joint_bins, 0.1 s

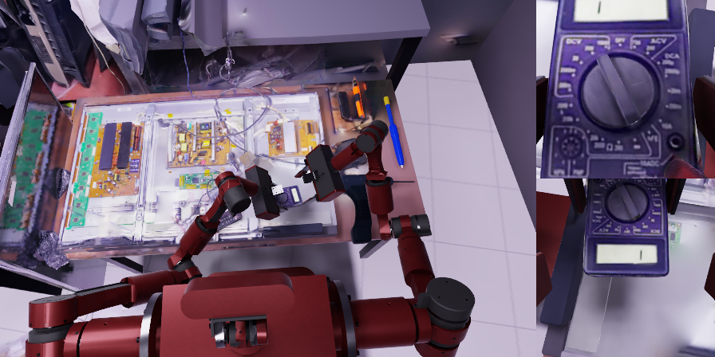R joints 144 -78 -103 -86 66 124 -56, 421 -177 174, -9 54 -84, 99 17 0, 91. L joints -107 -122 142 -97 -8 102 19, 405 -99 134, 9 -53 -84, -98 -18 1, 75. Camera -4 -47 1244, 40 -1 -92, -7 -100 -1

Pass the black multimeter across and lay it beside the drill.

126 127 127 127 126 125 128 255 128 128 128 128 128 128 128 97
